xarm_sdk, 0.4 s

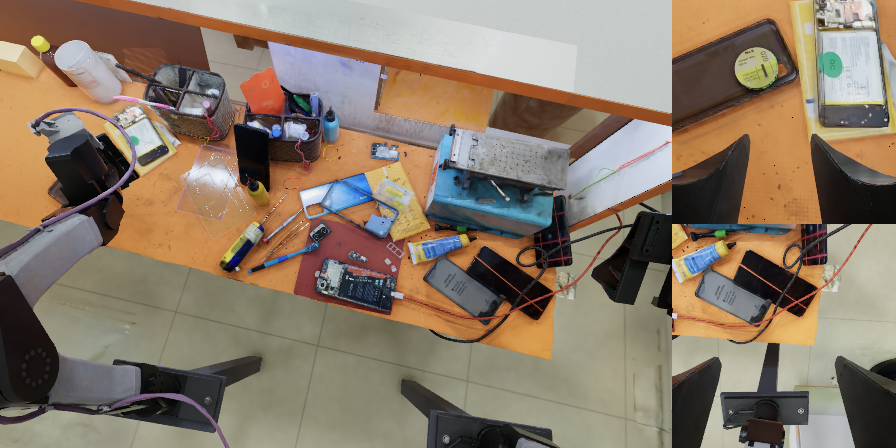R 275 -356 326, 51 0 -86, -1 -100 0, 87. L 410 514 87, 63 60 -50, 67 -74 -4, 45. Camera 154 1 774, 28 4 -96, 15 -99 0
right.set_servo_cartesian([274.7, -356.0, 326.5, -179.8, -30.8, -0.8])
right.set_gripper_position(850)
left.set_servo_cartesian([409.7, 513.6, 87.1, -175.6, -59.9, 38.5])
left.set_gripper_position(439)

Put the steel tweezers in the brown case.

right.set_servo_cartesian([274.8, -356.0, 326.6, -179.7, -30.8, -0.8])
left.set_servo_cartesian([381.9, 452.1, 82.9, -172.9, -51.2, 21.8])
left.set_gripper_position(333)
